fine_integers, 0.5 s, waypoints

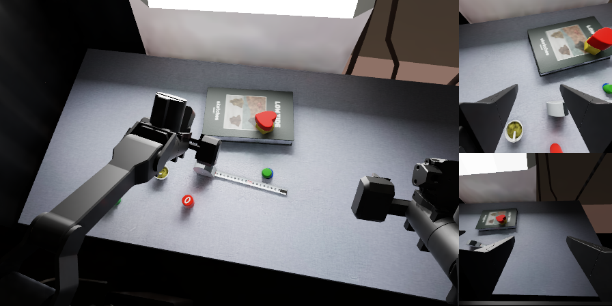R 354 -249 283, 75 0 -66, 0 -100 -1, 86. L 475 158 99, 59 -10 -80, -18 -98 -1, 68. Camera 149 6 745, 42 7 -90, 16 -99 0
35400,-24897,28269,-28539,46,-13004,8600,47474,15807,9861,29195,-2672,9787,6799

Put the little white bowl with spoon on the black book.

35417,-24920,28287,-28543,62,-13020,8600,38944,22939,6739,29848,-949,9498,6864
